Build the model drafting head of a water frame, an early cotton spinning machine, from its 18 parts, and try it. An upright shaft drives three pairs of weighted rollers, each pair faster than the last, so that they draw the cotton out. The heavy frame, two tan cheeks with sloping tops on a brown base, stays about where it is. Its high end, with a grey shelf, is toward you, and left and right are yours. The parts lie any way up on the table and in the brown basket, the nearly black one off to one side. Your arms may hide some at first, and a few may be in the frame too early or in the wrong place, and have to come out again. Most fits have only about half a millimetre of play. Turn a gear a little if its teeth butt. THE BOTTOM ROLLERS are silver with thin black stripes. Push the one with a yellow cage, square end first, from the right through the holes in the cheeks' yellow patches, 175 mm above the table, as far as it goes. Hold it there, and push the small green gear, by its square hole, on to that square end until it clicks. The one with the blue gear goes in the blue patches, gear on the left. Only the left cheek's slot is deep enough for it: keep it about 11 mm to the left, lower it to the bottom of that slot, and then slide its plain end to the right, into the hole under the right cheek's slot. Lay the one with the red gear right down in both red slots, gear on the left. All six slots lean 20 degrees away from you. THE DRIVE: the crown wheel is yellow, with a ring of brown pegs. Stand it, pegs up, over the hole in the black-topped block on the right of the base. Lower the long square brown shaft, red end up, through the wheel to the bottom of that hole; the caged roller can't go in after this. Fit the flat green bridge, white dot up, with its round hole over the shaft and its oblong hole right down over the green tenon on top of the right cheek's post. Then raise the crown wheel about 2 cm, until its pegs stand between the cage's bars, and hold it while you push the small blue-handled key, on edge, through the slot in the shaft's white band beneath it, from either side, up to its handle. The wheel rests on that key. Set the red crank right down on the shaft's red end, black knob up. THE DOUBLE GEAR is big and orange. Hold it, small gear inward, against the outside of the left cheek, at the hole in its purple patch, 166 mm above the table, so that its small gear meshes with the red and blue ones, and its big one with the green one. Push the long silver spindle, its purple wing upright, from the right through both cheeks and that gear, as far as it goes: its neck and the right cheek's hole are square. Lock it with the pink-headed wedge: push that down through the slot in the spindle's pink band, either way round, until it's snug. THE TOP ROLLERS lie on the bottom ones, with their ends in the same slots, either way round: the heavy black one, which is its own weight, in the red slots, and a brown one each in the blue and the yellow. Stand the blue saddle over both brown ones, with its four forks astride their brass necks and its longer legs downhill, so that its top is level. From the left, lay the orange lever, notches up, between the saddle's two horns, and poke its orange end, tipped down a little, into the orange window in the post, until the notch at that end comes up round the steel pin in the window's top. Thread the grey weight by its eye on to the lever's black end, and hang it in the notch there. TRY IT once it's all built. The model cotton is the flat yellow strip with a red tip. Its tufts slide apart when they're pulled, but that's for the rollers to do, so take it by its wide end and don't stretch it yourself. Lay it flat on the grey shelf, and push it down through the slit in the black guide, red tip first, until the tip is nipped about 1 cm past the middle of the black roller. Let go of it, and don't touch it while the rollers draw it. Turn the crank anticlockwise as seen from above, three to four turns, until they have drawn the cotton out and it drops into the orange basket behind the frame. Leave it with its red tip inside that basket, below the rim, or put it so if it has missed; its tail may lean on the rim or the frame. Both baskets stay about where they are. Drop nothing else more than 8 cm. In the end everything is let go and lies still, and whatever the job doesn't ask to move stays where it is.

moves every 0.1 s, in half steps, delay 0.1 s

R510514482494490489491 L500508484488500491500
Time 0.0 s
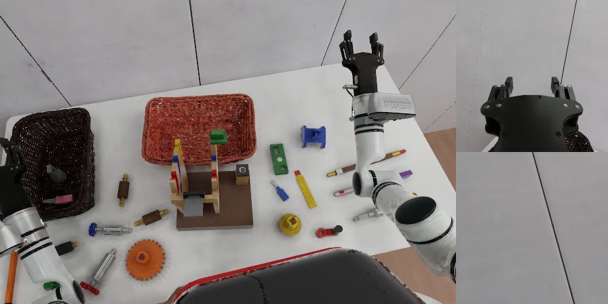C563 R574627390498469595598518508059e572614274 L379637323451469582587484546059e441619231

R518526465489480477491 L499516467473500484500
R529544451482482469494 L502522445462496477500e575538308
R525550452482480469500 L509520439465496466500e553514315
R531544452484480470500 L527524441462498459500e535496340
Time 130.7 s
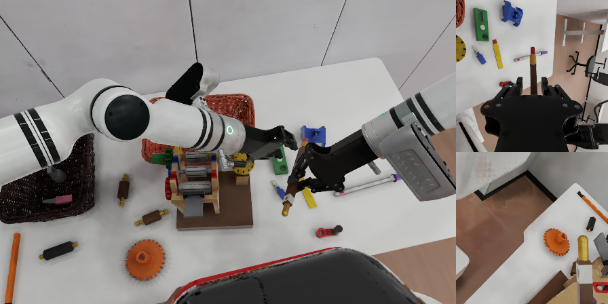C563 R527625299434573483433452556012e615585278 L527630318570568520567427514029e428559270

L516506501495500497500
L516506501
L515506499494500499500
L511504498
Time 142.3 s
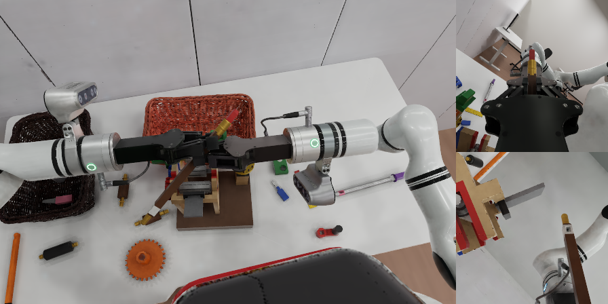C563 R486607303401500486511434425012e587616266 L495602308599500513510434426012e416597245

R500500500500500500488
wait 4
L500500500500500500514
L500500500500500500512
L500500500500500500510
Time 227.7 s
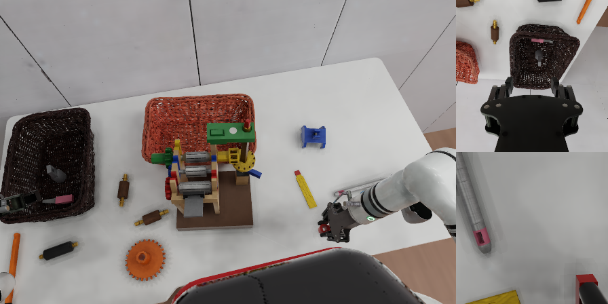C563 R555683296475597497505499400022e598617254 L405633294485586548405500470059e395570207

R456414560502508500490
R453414563502510500490
R451414563502510500490
R452412561502510500490e480446592
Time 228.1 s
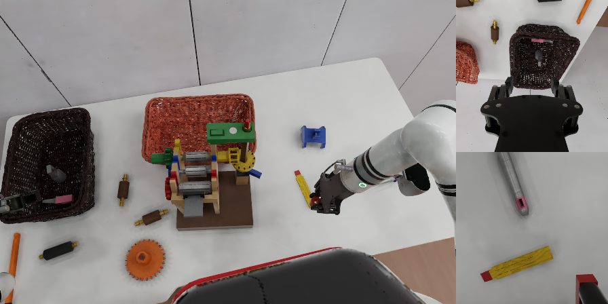C563 R546666308475597500496499400022e593611271 L405633294485586548405500470059e395570207

R452410559502510500490e485434589
R456410562502510498490
R452410559502512500490
R449410556504512501490
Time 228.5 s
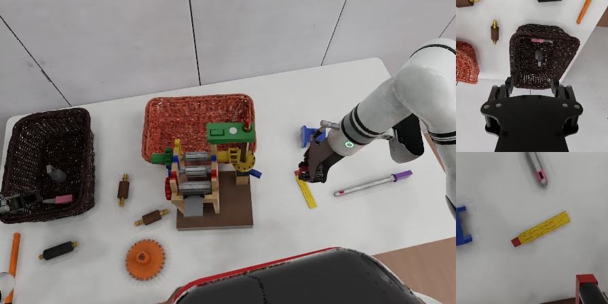C563 R537649319475597502486499401022e587599287 L405633294485586548405500470059e395570207

R449410554502512500490e470412563
R446408551502514500490e471402557
R447404556504514501490
R443404547504514501490
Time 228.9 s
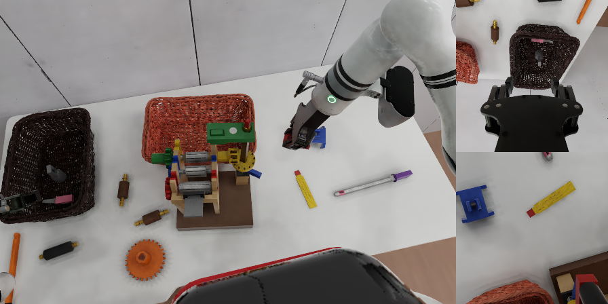C563 R527632329476597505475499403022e578583297 L405633294485586548405500470059e395570207

R438404540502516500490
R432408522502520500490
R425410506502522500490e441414507
R444448486502512500490e469448503
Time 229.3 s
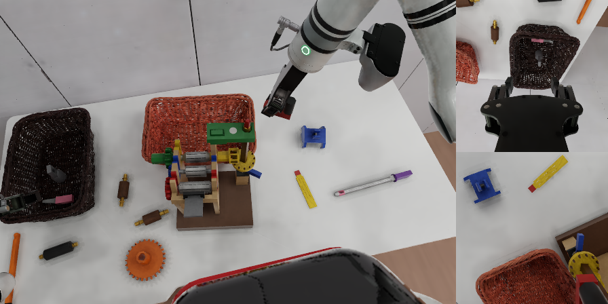C563 R514615334477597509460499408022e568569301 L405633294485586548405500470059e395570207

R468478479504506501490
R487500477
R491502477500500500490
R492504482500502500490
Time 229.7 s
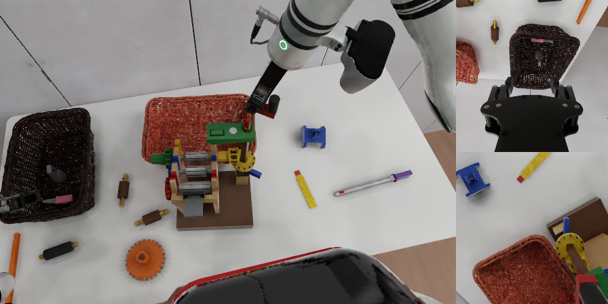C563 R510612330477597511457500410022e565564302 L405633294485586548405500470059e395570207

R491502484e512492503
R491502484498502500490e514486503
R492496488
R492496488
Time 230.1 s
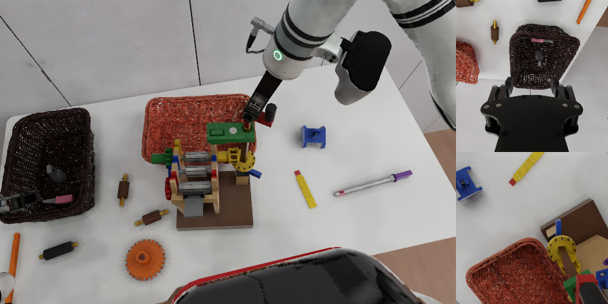C563 R508613327478597511455500411022e566564302 L405633294485586548405500470059e395570207

R495498493
R497500495
hold
hold
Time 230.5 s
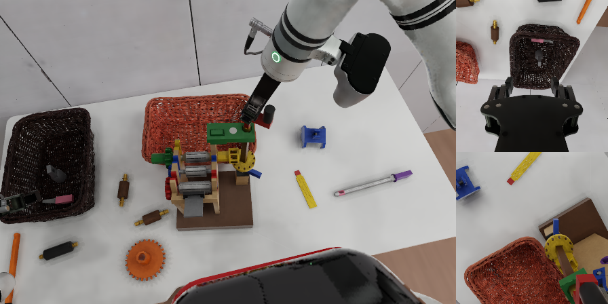C563 R508613327477597511455500411022e566564302 L405633294485586548405500470059e395570207

R498508498502500500507
R498516500
R500518500
R500514500
R498512500e514496501
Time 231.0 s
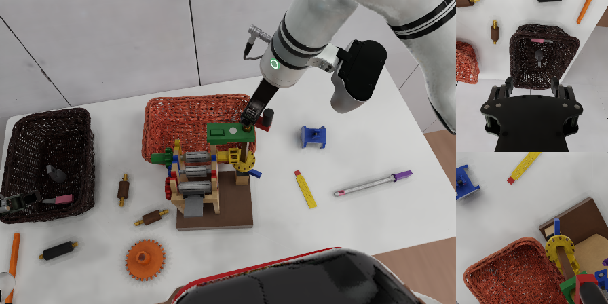C563 R508616327477597512455501411022e567565302 L405633294485586548405500470059e395570207

R498512500e514494501
R500510502
R500514500
R500514500
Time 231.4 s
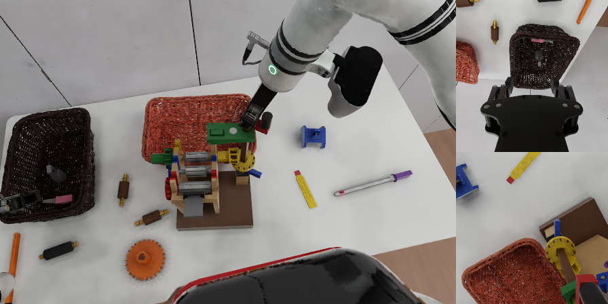C563 R508618327477597512455501411022e568566302 L405633294485586548405500470059e395570207

R500514500
R500514500
R500516498
R500510500
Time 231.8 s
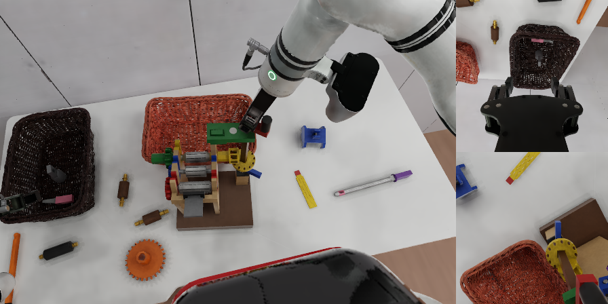C563 R508621327477597512455501411022e569567302 L405633294485586548405500470059e395570207

R500504498e506494501
R500504498e506494501
R500504498
R500504498
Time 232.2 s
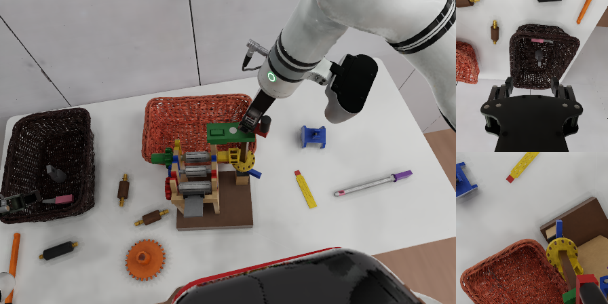C563 R507621327477596513455501411022e570567302 L405633294485586548405500470059e395570207

R500504498
R500504498
R500504498
R500504498
R500504498
R500504498
R500504498
R500504498
R500504498498500500490
R500502498
R500502498500500500514
R500502498500500500514
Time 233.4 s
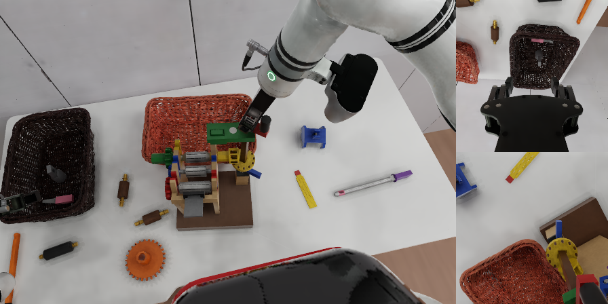C563 R507621327477597512455501411023e570567302 L405633294485586548405500470059e395570207

R500502498500500500511
hold
hold
hold
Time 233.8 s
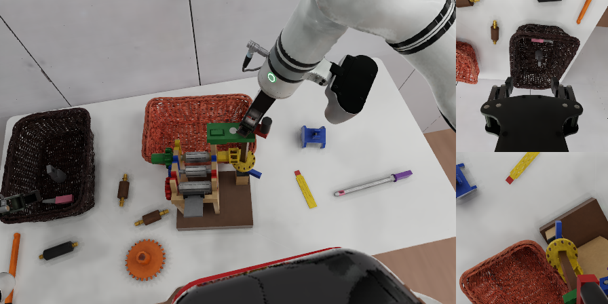C563 R508621327477597512455501411034e570566302 L405633294485586548405500470059e395570207

hold
R505480497
R509460496
R511448498
R511448496
R509468498
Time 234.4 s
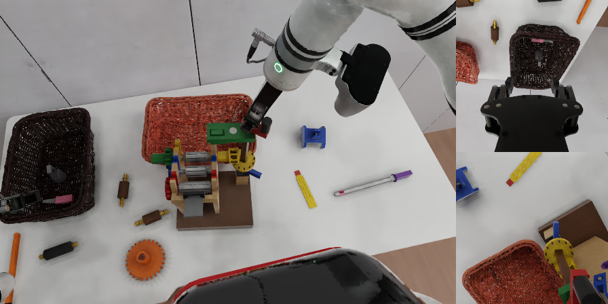C563 R509613325477597512455500411034e570563302 L405633294485586548405500470059e395570207

R503486503e506484499
R502496502e506490499
R500496502
hold
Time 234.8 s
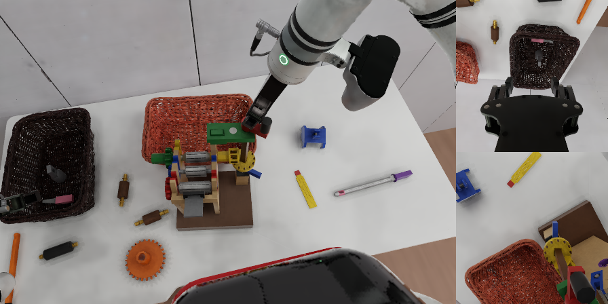C563 R510612325477597512455500411034e571560302 L405633294485586548405500470059e395570207

hold
hold
R487494503492504508500 L512526490507506497483
R472490506484510517500 L523552480515514497483
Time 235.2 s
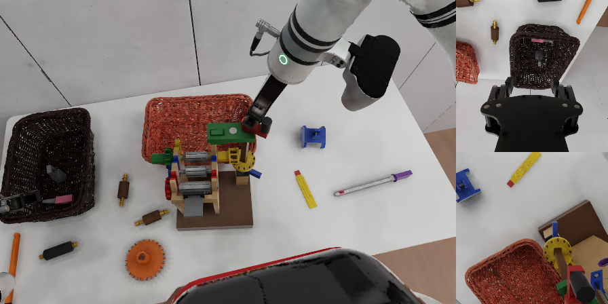C563 R509611325475596510454498411034e570560302 L406634294486585551404501473054e396573204

R470492506484512517500 L524558473513512495489
R471494502484510517500 L523560472511506494500
R467492501484508519500 L522564476511506496500
R469492503484510517500 L524568475509504496500
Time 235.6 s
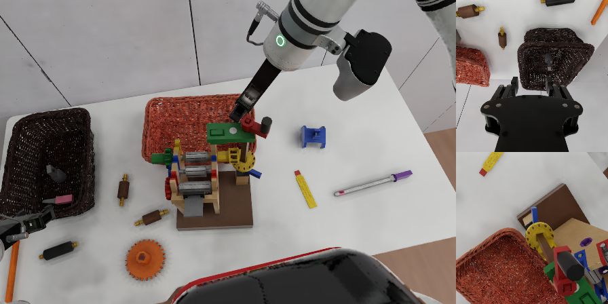C563 R504609327465594503449484415034e570561302 L410644290492580559402504481043e402581191

R469492503484510517500 L528562473509502498500
R467492503484510519500 L535558473509502498500e550534448
R467492503482510518500 L539554474507502497500e549526454
R469494503482510518500 L541548472506502499500
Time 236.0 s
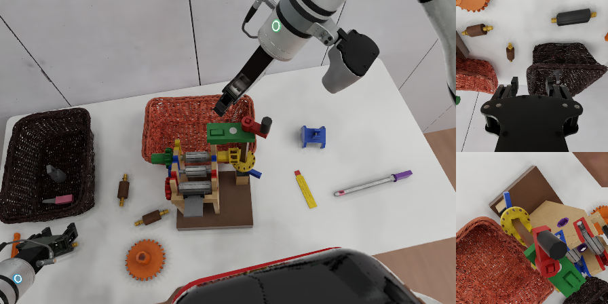C563 R497608328453588495446466423034e569562302 L417658285495576564401506485043e413591179

R467492503484510519500 L547546472506502501500
R469492503484510519500 L549542472
R469492503482510518500 L553536473504500499500
R467492503482512518500 L557532474506500499500
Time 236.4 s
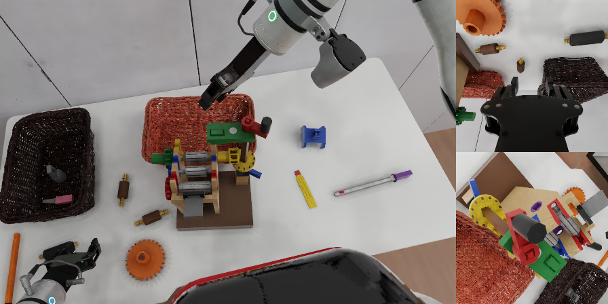C563 R491605329441580489446451431034e568564302 L427666280496574567401505487043e426597172

R469492503482510517500 L555530473506498501500
R482496500490506510500 L557526476
R492500498 L560522476504496501500
L556518480503496503500
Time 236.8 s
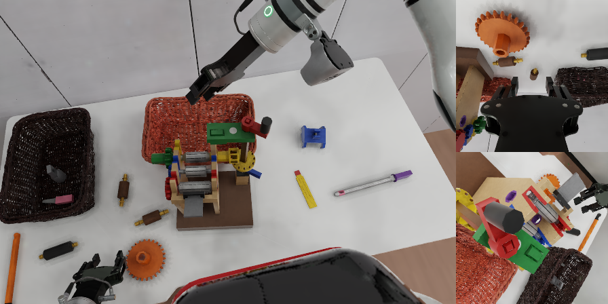C563 R487604329435575486447442438034e568566302 L440671275495572570401504488043e442600166

L534514485
L523518491e538500494
L520522492502498502500e533502497
L520524492
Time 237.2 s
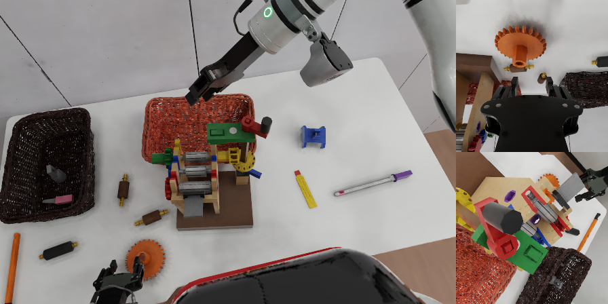C563 R487605329435574486447442438034e568566302 L446675272492571570401503486043e454601163

L516520493500496502500
L513516495
L511514496
L509512496
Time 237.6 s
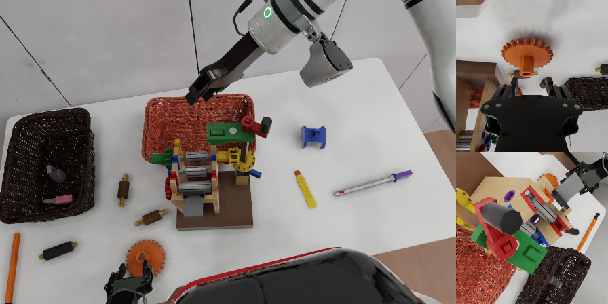C563 R486605329435574486447442438034e568566302 L449678272491571570401502485043e460601163

L509512496500500502500
L509512496
L509510496
L505506497
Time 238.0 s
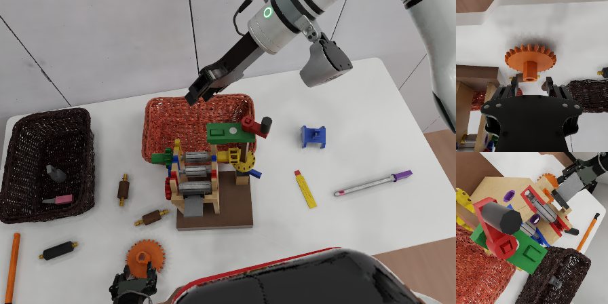C563 R486605329435574486447442438034e568566302 L451680271490571570401501485043e462601164

hold
hold
hold
L499512512
L497520522502498500500
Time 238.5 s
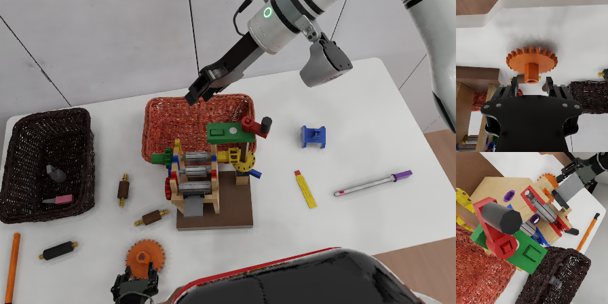C563 R486605329435574486447442438034e568566302 L451682271490571570401501485043e463602165

L496518526
L497514522
L498512520
L499510516
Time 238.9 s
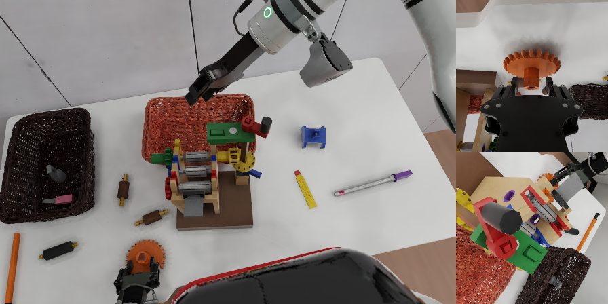C563 R486605329435574486447442438034e568566302 L450685275489570570401501484043e463605168

L499510514
L497510512e483512511
L497510512e481512510
L500508508
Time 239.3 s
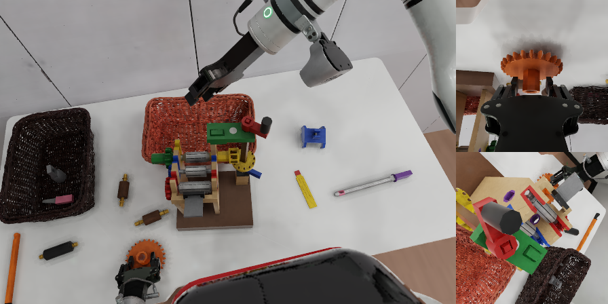C563 R486605329435574486447442438034e568566302 L450687277489570570401502483043e463607170

L501506504498500502460
L500502502500500500460
L500498502500500500470e492502500
L500498502500500500476
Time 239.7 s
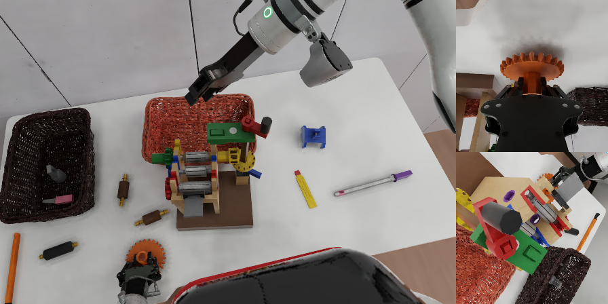C563 R486605329435574486447442438034e568566302 L450688278489571570401501483025e461608171

L502498502500502500476
L500498502500502500476
hold
hold
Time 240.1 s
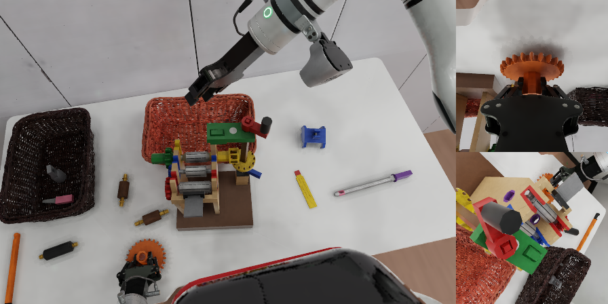C563 R486605329435574486447442438034e568566302 L450688278489571570401501484025e460608171

hold
hold
hold
hold
